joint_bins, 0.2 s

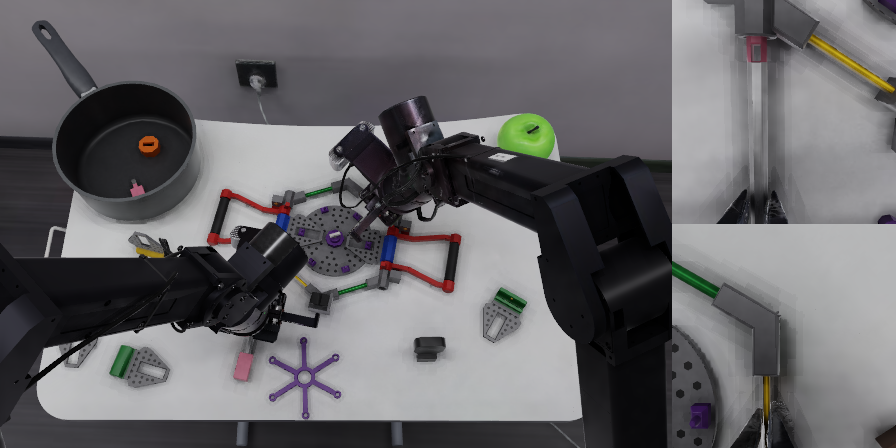R joints 24 129 82 -20 -9 -23, 437 -84 17, 27 30 -92, 74 -67 0, 3. L joints -44 109 55 -23 -9 -31, 268 78 19, 21 -5 -98, -20 -98 0, 8. Camera 19 -13 841, 42 -2 -91, 0 -100 2

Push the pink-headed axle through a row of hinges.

128 128 127 130 129 128 0 130 131 133 127 128 130 16
